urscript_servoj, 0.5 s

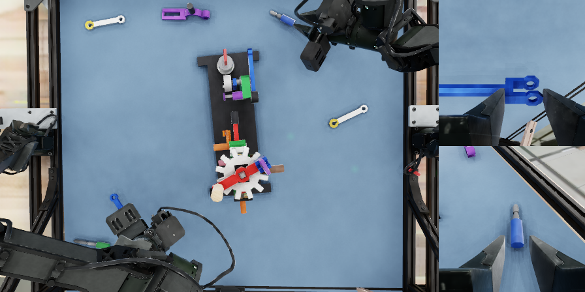R joints -49 101 32 31 -14 -12, 276 -169 40, 41 69 -59, 87 -50 3, 22. L joints -31 115 85 -67 20 -64, -234 192 77, -25 25 -94, -82 -57 7, 35. Camera 4 2 697, -2 3 -100, 0 -100 -3
servoj([-0.8595, 1.7612, 0.5587, 0.5411, -0.2420, -0.2107]) # right
rq_move(186) # right
servoj([-0.5405, 2.0092, 1.4886, -1.1623, 0.3483, -1.1116]) # left
rq_move(145) # left

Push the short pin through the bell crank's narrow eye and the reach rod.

servoj([-0.8602, 1.7789, 0.5636, 0.5512, -0.2331, -0.1932]) # right
rq_move(161) # right
rq_move(255) # left
